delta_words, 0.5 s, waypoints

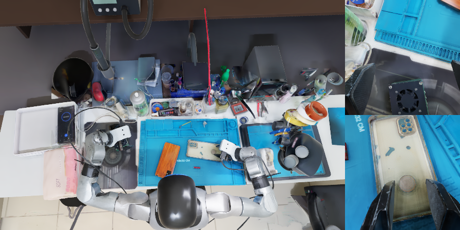R 208 1031 206, -68 69 24, 35 2 94, 33. L -187 964 256, 56 78 28, 31 12 -94, 81. Camera 1068, 0 94 35, 100 -1 0

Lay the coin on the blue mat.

R left 1 down 24 near 1 tipaway 0 open 1 L right 0 open 1
